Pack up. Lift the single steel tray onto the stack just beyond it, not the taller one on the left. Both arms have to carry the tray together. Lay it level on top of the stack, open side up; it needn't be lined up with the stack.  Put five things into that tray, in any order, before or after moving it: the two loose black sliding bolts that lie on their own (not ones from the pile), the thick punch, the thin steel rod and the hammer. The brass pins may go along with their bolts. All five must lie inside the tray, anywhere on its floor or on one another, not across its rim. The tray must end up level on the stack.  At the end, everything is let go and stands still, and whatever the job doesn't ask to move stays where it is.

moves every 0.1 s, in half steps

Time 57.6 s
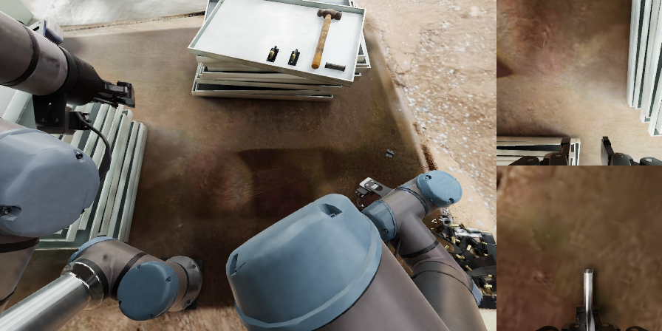C565 R597685285500600500400500494007 L429589332500589546400498504031

R498400545
R494378577
R492366603500502500492
R490376613500504500492
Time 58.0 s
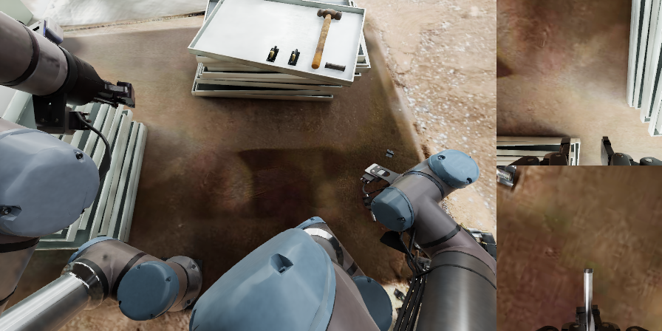C565 R597672293500600500400500494007 L429589332500589546400498504031

R489390615500506500492
R490416596500506500492
R492436578500506500492
R494458552
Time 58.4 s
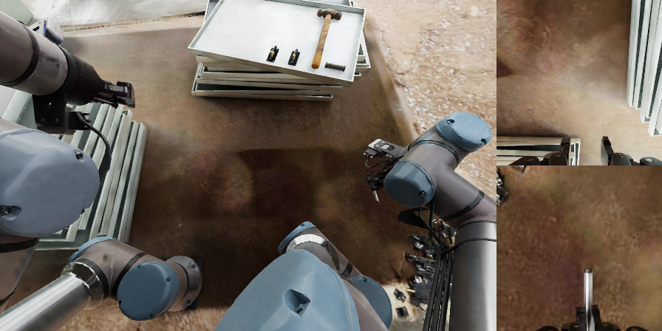C565 R596660305500600500400500496007 L429589332500589546400498504031

R497476532
R498488518
R498494510
R499496506
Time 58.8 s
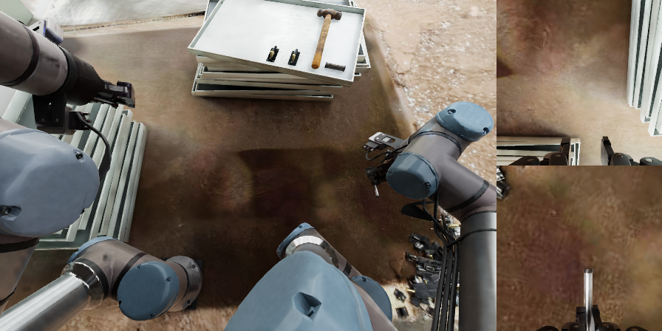C565 R596658308500600500400500497007 L429589332500589546400498504031

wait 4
R499492514
R498482526500504502492
R494462558500506502492
R493442589500510500492
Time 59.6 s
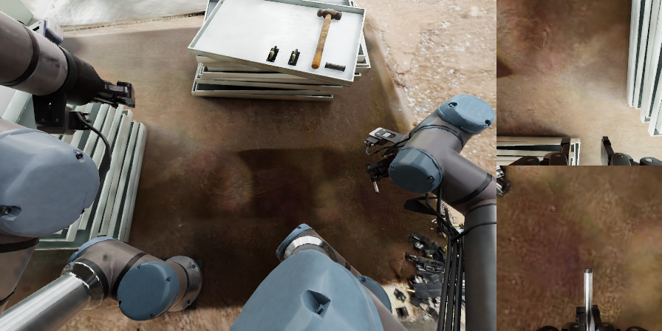C565 R596656311500600500400500498007 L429589332500589546400498504031

R489420625500514500492
R486404655500516500492
R483396675500520500492
R482392689500522500492
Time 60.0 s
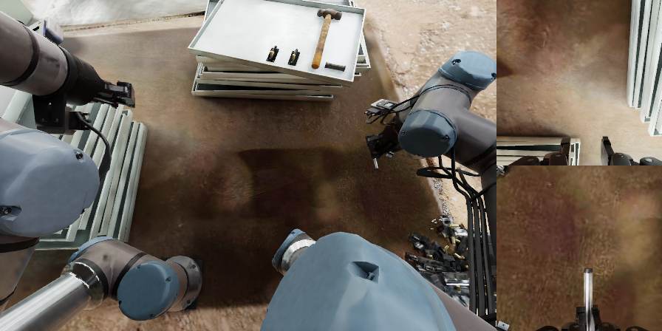C565 R594645328500600500400500505007 L429589332500589546400498504031

R480394697500522500492
R477396700500522500492
R476402704500522500492
R474406707500524500492
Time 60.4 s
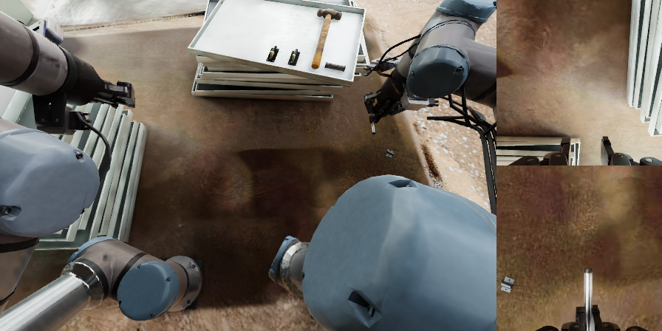C565 R592632352500600500401500514007 L429589332500589546400498504031

R473414709500524500492
R470422713500524500492
R467434716500522500492
R465446718500520500492
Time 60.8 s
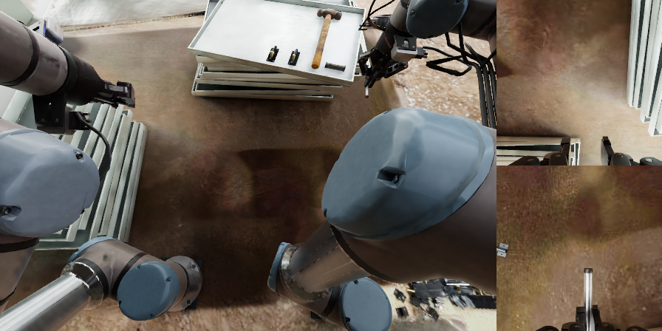C565 R589622378500600500403500524007 L429589332500589546400498504031

R463466719500518500492
R462486721500518500492
R461512709500514500492
R464536697500510500492
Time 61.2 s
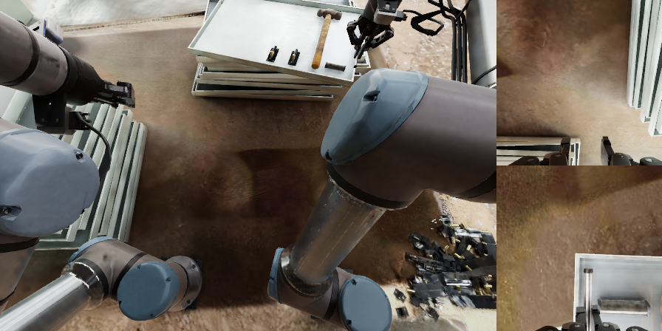C565 R585619405500600500405500531007 L429589332500589546400498504031

R467554665500506500492
R472566635
R479566598
R486562569
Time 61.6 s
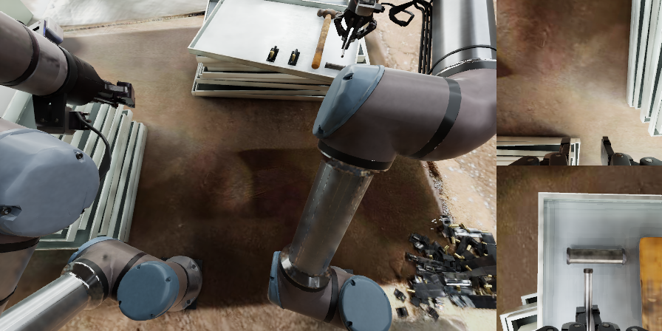C565 R581626422500600500405500532007 L429589332500589546400498504031

R492552543
R496544528
R498534516
R500528510
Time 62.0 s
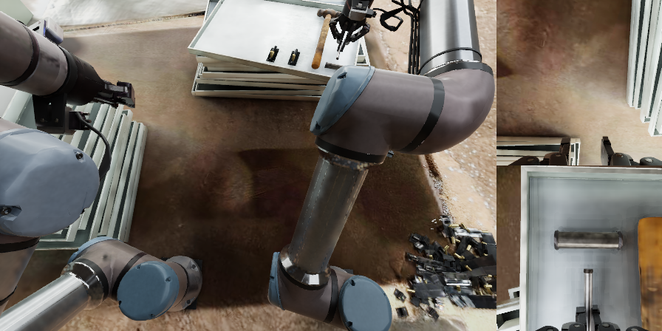C565 R581632426500600500405500533007 L429589332500589546400498504031

R499520506500500500520
R500516502500500500520
R500512502500500500520
R500508500500500500520
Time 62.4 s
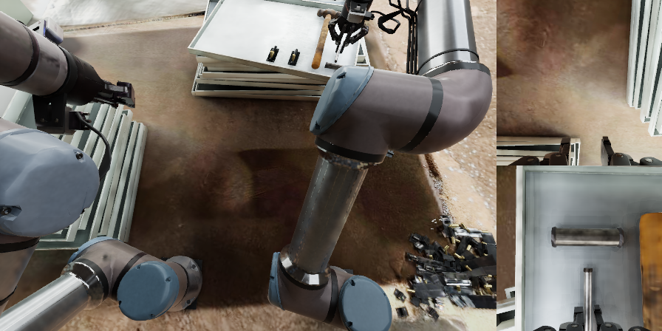C565 R580633427500600500405500533018 L429589332500589546400498504031

R500506500500500500516
R500504500
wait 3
R500488500
R500474500
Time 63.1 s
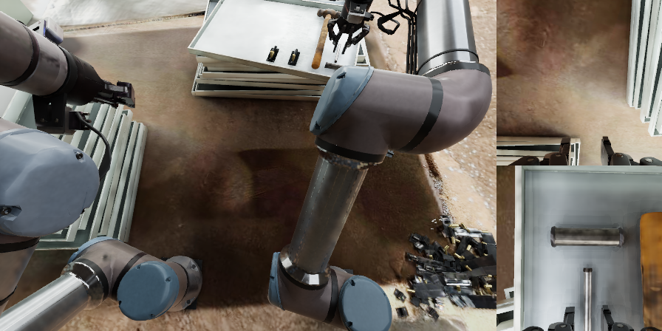C565 R580633427500600500405500533027 L429589332500589546400498504031

R499436494
R500404490
R498378467
R495364443
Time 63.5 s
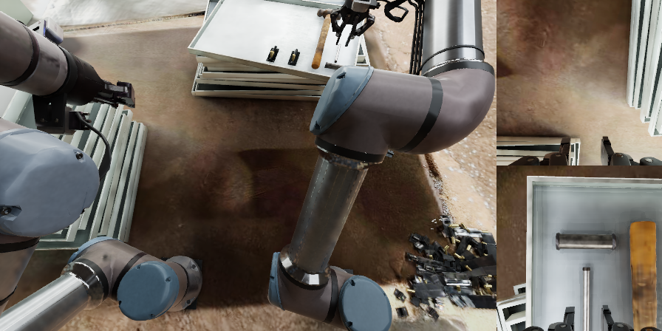C565 R580624425500600500405500533027 L429589332500589546400498504031

R493374426
R493384416
R494414422
R495438433
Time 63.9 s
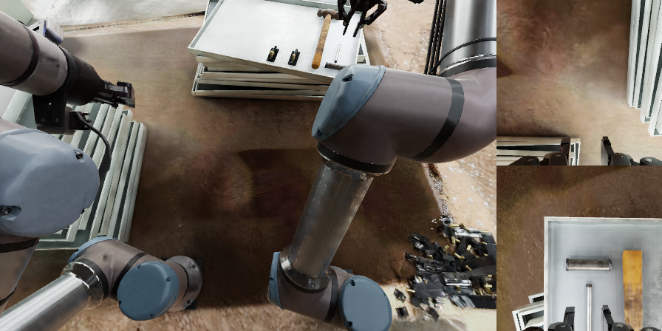C565 R579611417500600500405500533027 L429589332500589546400498504031

R497460452
R499476471
R500486484
R502492490
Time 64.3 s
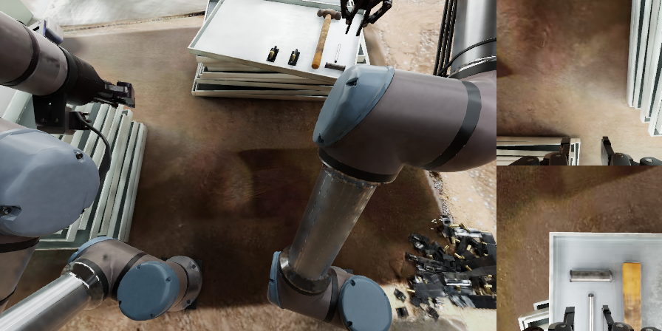C565 R579607412500600500405500533027 L429589332500589546400498504031

R501494494
R503494497
R502494499
R502496499
R502496499
R502496499
R502496499
R502496499
R502496499
R500496498
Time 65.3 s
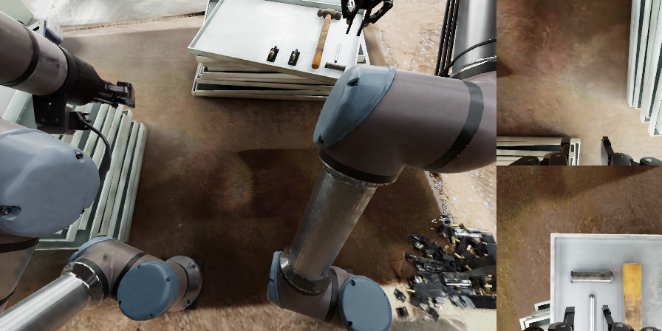C565 R579607412500600500405500533027 L429589332500589546400498504031

hold
hold
hold
hold
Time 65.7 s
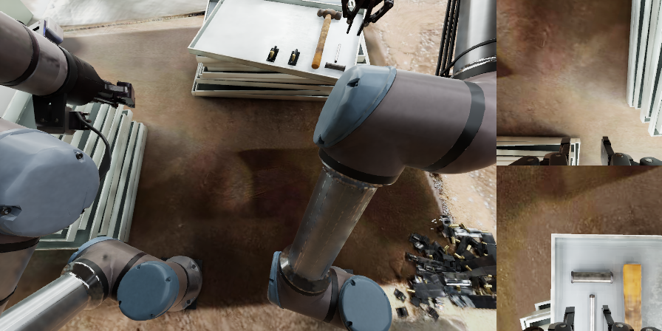C565 R579606412500600501405500532027 L429589332500589546400498504031

hold
hold
hold
hold
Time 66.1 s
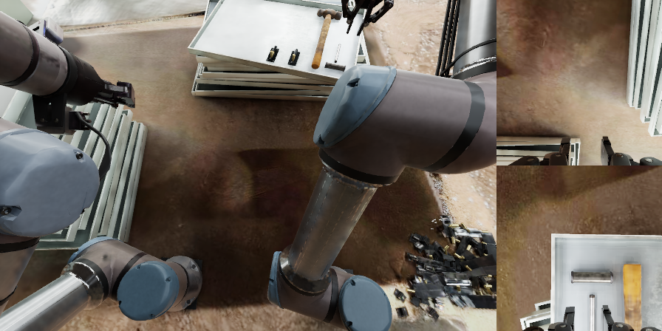C565 R579606412500600501405500532027 L429589332500589546400498504031

hold
hold
hold
hold
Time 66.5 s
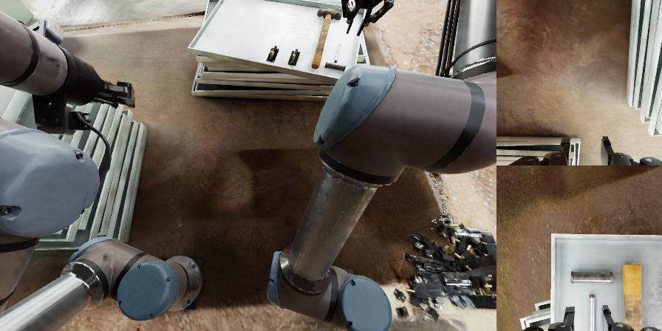C565 R579606412500600501405500532027 L429589332500589546400498504031

hold
hold
hold
hold
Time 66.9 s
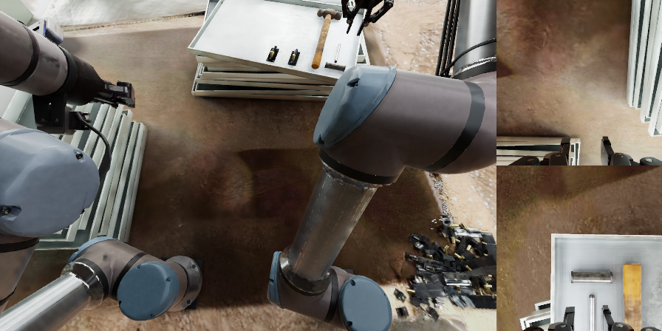C565 R579606412500600501405500532027 L429589332500589546400498504031

done
